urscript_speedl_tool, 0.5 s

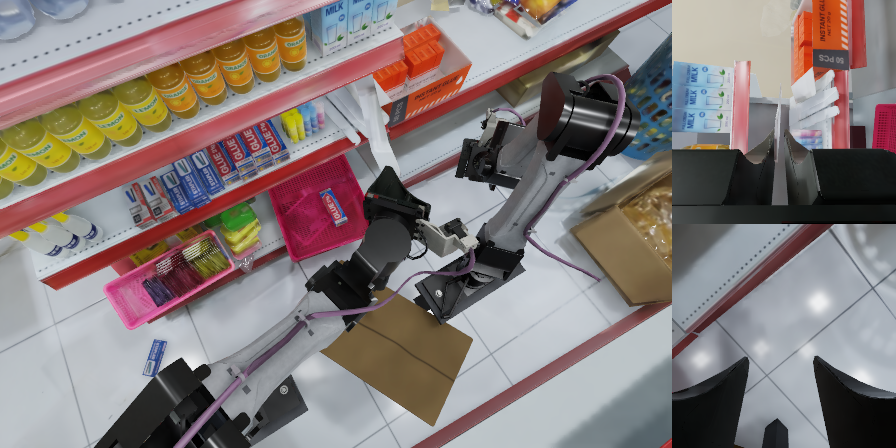R 373 829 462, 11 78 62, 98 0 -17, 61. L 93 512 277, 43 13 89, 14 97 -21, 7. Camera 1154, 0 94 34, 100 0 0

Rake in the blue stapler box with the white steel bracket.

speedl(in_tool([0.000, 0.000, 0.000, 0.00, 0.00, 0.00]), a=5) # right
rq_move(73) # right
speedl(in_tool([-0.002, 0.005, 0.003, -0.01, -0.02, 0.01]), a=5) # left
rq_move(255) # left
